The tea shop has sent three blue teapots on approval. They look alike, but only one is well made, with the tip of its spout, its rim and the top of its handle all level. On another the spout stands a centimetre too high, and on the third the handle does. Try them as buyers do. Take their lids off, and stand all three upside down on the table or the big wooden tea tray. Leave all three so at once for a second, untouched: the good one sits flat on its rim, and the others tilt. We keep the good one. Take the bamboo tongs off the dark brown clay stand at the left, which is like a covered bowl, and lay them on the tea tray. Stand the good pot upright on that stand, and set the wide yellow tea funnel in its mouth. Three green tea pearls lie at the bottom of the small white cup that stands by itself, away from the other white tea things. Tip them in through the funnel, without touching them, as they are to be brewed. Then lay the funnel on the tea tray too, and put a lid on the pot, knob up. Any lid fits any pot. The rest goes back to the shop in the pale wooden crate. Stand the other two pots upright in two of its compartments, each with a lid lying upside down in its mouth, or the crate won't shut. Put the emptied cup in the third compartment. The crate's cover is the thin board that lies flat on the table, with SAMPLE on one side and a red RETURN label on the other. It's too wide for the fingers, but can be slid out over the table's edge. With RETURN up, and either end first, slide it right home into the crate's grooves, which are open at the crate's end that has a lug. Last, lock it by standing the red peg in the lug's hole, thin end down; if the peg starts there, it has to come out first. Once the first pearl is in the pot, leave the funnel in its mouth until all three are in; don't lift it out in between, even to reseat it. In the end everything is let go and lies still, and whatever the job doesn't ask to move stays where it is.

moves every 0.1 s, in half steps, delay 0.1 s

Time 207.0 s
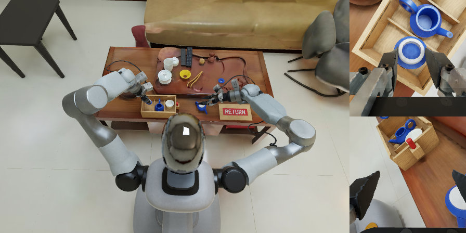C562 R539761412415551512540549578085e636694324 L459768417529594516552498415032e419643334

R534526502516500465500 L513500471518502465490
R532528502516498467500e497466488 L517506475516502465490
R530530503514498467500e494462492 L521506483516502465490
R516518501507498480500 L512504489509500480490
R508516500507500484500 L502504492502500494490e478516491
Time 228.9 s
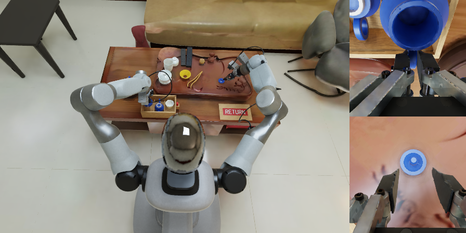C562 R589771467467587537573499568040e605680353 L457775429500594535400500502009e424646342

L502534494
L502530498
L500528496e491518514
L500522496e491516512
L504516498
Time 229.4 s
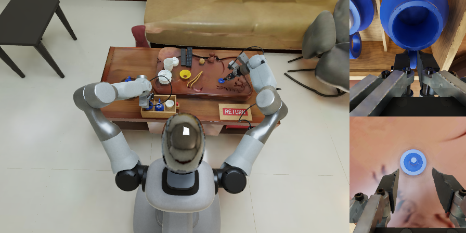C562 R589771467467587537573499568040e605680353 L457783428500594535400499502009e424650346

L506512498
L504512498
L504510498
L504510498
L504512500
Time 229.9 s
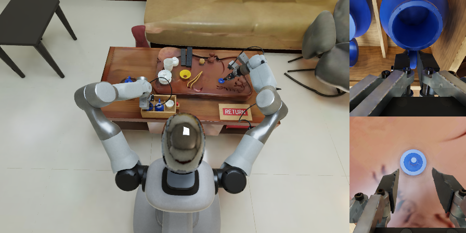C562 R589771467467587537573499568040e605680353 L457786428500594535400499502009e423652348

L504510500
L504504500500502500514
L502500502500502500508
L502500500500500500506
hold
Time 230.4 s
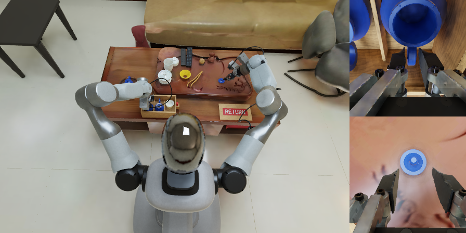C562 R589771467467587537573499568040e605680354 L457788428500594535400499502016e423652349

hold
L504500498
L504500498
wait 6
R490524508 L500482494
R483542517 L499466488
R484538511 L500470492
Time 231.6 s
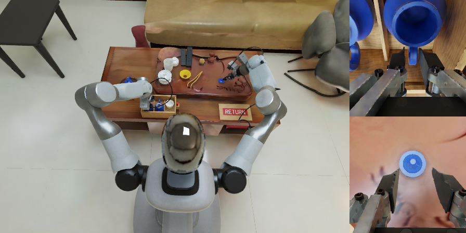C562 R588774468467587537573499568040e604681355 L457786427500594534400499502016e423651348

R491524512 L500474492
R493520516 L498470490
R489524513 L498468492
R494514506 L498484494
R500502504500500500494 L498488494
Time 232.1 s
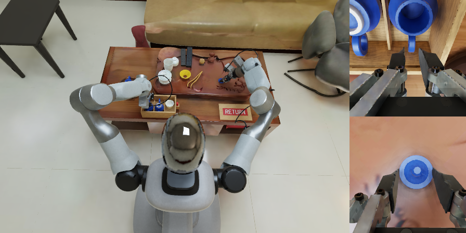C562 R585781471467587536573500568040e602687358 L457778426500594535400499502016e422647342

R500498504500500500494 L498486494
R500498502500500500488 L498484496
R500500500500500500488 L498488496e488500491
R500500500500500500488 L498490496e488500493
R500500500500500500488 L500490498
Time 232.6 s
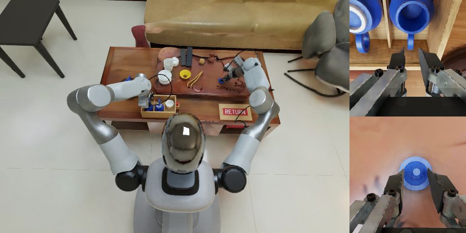C562 R585781471467587536573500569026e601687359 L457775424500594535400499502016e421646340

R500500500500500500488 L500488498
R500500500500500500489 L500488498
R500500500500500500491 L500492498
R502500500500500500493
R502500500500500500495
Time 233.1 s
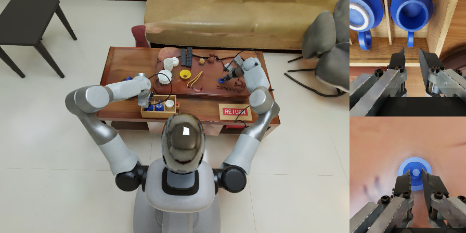C562 R585781471466587536573500569013e601687359 L457773424500594535400499502016e420645339

R502500500500500500495
R502500500500500500504
R502480500 L514492495493496486540
R500460500 L528486489487490473540
R488446491498502510500 L528478497487488469540
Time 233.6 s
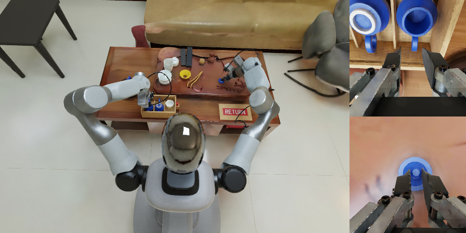C562 R585779471466587536573500569013e602687358 L459773422506595531400506500034e418646338

R473446477493502520500 L530476497485488469524
R464458466491504526500 L530478497484488467513
R460460466493504526500 L528480497486488467505e458528498
R456466460491504528500 L528482495485488469500
R452468458489504529500 L530480493485488469500
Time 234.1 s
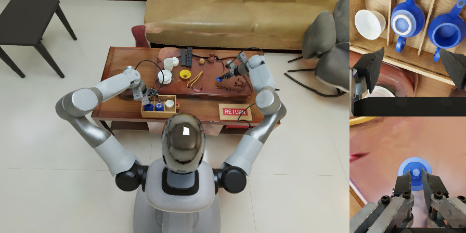C562 R577769464451581532573518566013e606683354 L468767419532593518407534486068e409651337

R452472456491502528500 L530478495487488469500e460534500
R452472456491502528500 L528482495485488469500e454540500
R452476456489502529500e519488479 L530482493485488469500
R450476456491502528500e517486479 L528482495485488469500
R454480454491504526500 L530482493485488469500
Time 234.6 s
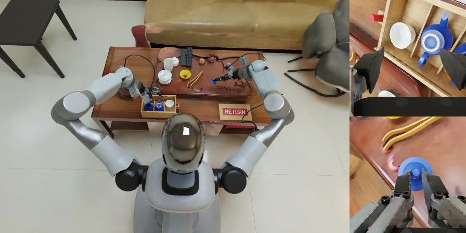C562 R564762454432568527567542562013e613681348 L476762416556582510423556471068e399660337

R456482454489504527500 L528484495485488469500e440572497
R450480454489502529500 L530482493484488467500e438582495
R448478454491502528500 L530480495484488467500
R452480452491502528500e519496477 L532482495485488469500
R450480452491502528500e515496481 L532484493485488469500
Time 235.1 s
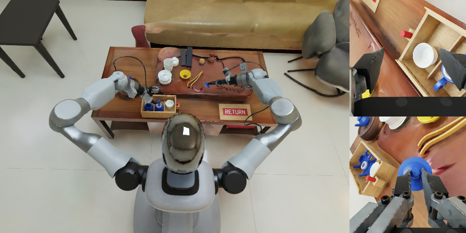C562 R553757443418552525556562555013e619682342 L484757414577564506446570454068e388674336

R452484452489502527500 L532486491483488469500e470558495
R452486452489504527500 L531484489482490467500e472562495
R450484454491504528500 L532484493482488467500
R450484450491502528500 L534486492483488469500
R450486450489502529500 L533488488485490469500e482554497
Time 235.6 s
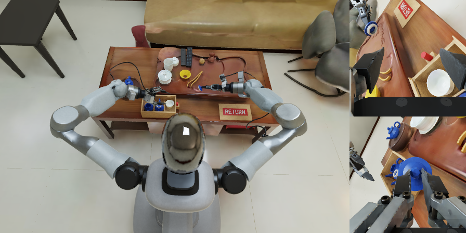C562 R541752432408532525540578548013e624683337 L492752412592539507473574438068e382687335

R450486452489502529500e512512489 L533486488485490469500e480562495
R450488450489502529500e512514491 L534488492483488469500
R450488450489502529500 L536486494483488469500
R454488454491502526500 L532490493483490471500e494550502
R460488460493500522500 L528494493487492475500e492554498
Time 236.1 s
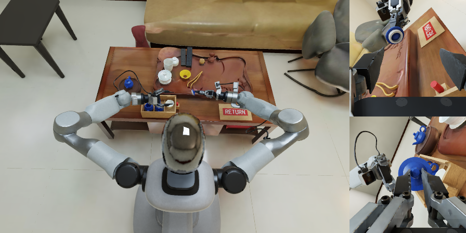C562 R529748422404510526520589541013e628688334 L500747410598513513501568427068e380698335

R468490467493500518500 L522494497489492480500
R481494481494500510500 L514498497494496490500
R485494485496500508500 L510498500496498490500e498532498
R485490487496502510500 L512498501495498488500e496540496
R483494485496502510500 L508502502494496490500
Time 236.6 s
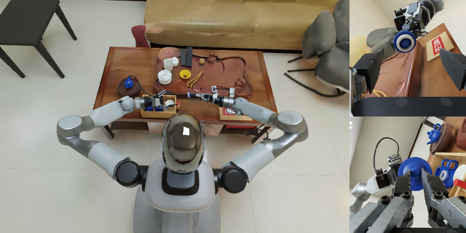C562 R523746416403499526509593537013e629691334 L505746409599500517513561422068e379707335

R485494487498500508500 L506500504496496494500
R489494488498500506500 L506500502496496494500
R492494490e510514492 L506500502496498494500e498526494
R492496490498500504500e510516492 L508502500496498496500e498528494
R492496490496500506500 L504500502498496496500
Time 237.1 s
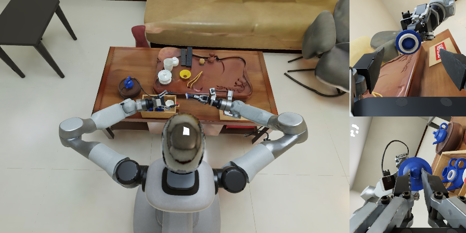C562 R520745414404495527505593535013e630693333 L507745410598494519519557420068e379712335

R492496490496500506500 L506500500498498496500
R494494494 L504502500
R498496498
hold
hold
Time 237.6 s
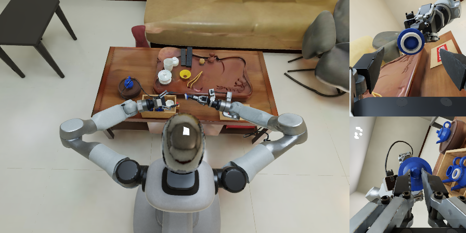C562 R519745412404493527502594534013e630694333 L508745410598493520521556420068e379714335

hold
L518502505500498498500
L532502508
L536504504
L528502505
L520502505
L516502503
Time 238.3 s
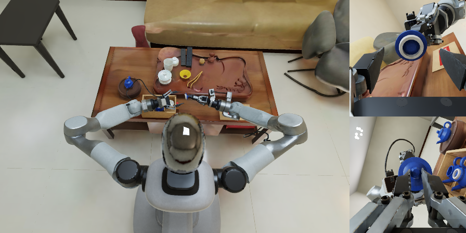C562 R519744412404492527502594534013e631694333 L515745411597491521522556420068e382715339

L514502503
L512502503e504512504
L510502504e504512504
L510502504
L510502504
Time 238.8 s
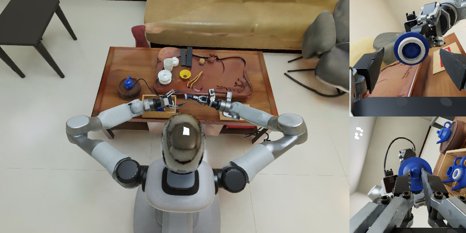C562 R519744412404492527502594534013e631694333 L518745412597491521522556420068e383716341

L508502504
L504504502500500500494
L500504502500500500494
L500502502500500500488
L500500500500500500488
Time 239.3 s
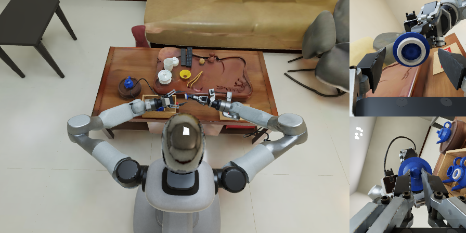C562 R519744412404492527502594534013e631694333 L519745412597491521522556420062e384717342

L500500500500500500488
L500500500500500500488
L500500500500500500488
L500500500500500500488
L500500500500500500489
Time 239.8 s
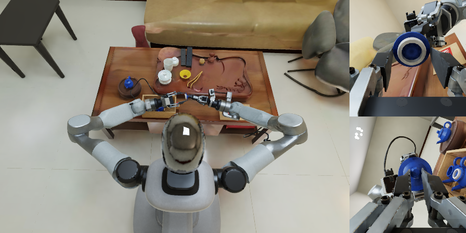C562 R519744412404492527502594534013e631694333 L519745412597491521522556420045e384717342

L500500500500500500494
L500500500500500500494
L500500500500500500494
L500502500500500500504
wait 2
R500500500500500500527
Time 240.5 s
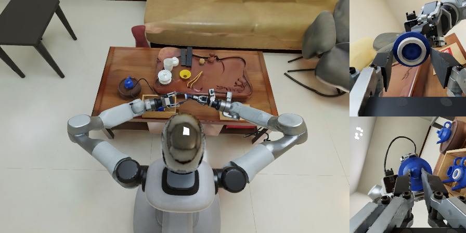C562 R519744412404492527502594534013e631694333 L519745412597491521522556420044e384717342

R500500500500500500527
R500500500500500500521
R500500500500500500507
hold
hold
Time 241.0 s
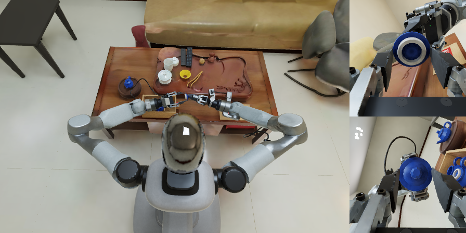C562 R519744412404492527502594534039e631694332 L519745412597491521522556420044e384717342

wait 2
R524502493
R549504486
R567500479
R569490477
R553486481
R524494491 L478506503497498514500
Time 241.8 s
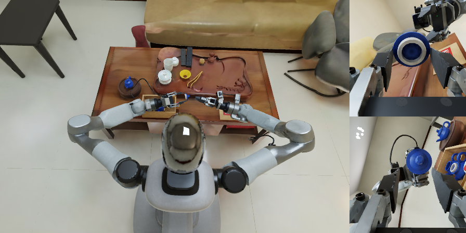C562 R532743408404492527502594534039e636695324 L519745412597491521522556420044e383716341

R504500496 L456510508491498530500
L445502513492498534500
L446502509492500534500
L446506509492500534500
L446504511492498534500
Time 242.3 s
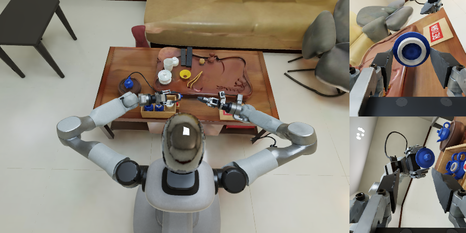C562 R533742407404492527502594534039e637694321 L508749415596520522508553416044e378708334

L446504511492498534500
L444504511492500534500
L445506513492498534500
L443506515494498536500
L445508513492500536500
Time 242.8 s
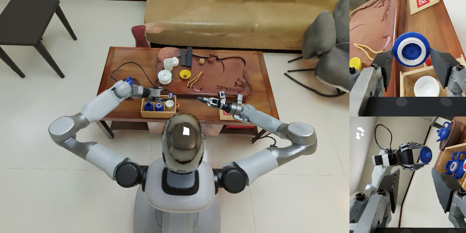C562 R533743407404492527502594534039e637694321 L494751417584551519492546412044e377700331

L445506515492498534500
L443508515492498534500e511478514
L445510513492498534500
L447506515494498534500
L445508513492498536500
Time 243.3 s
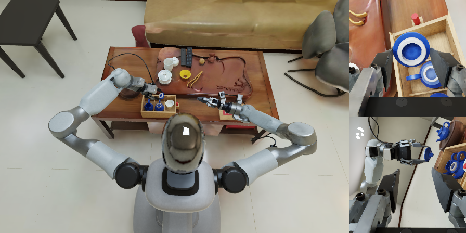C562 R533743407404492527502594534039e637694321 L478755420559579514478533408044e381692335

L445512513492498536500
L445512513492498534500
L444516511492498534500
L444518511492498536500
L468510505495498520500
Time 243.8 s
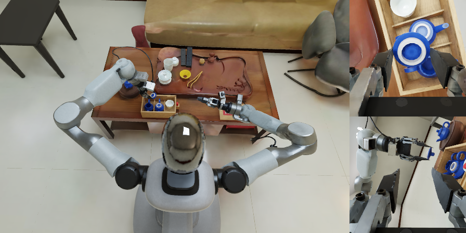C562 R533743407404492527502594534039e637694321 L465759422533594508471518406044e388684341

L474510503495498516500
L464516502493498522500e531462515
L470514503495498522500e537456516
L480506503497498512500
L484510501496498510500
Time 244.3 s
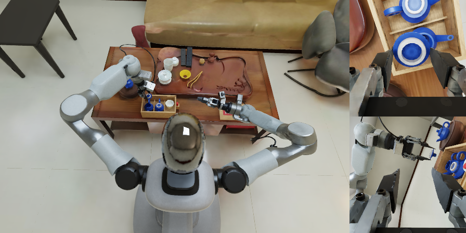C562 R533743407404492527502594534039e637694321 L458763423516599504470508405044e395677346

L486512499497498512500
L488512499497500512500e524474509
L488508499498500508500e524470505
L488506501498500508500
L492506498498500506500
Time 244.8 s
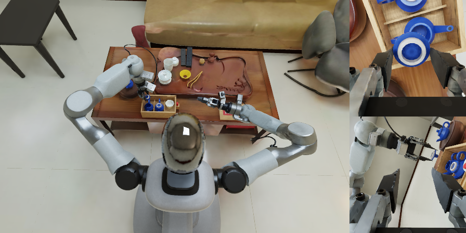C562 R533743407404492527502594534039e637694321 L455766423507600501470504405044e400672348

L494506498498500506500
L490508498498498506500
L494508498498498506500e522476503
L496504498e518478501
L496498500
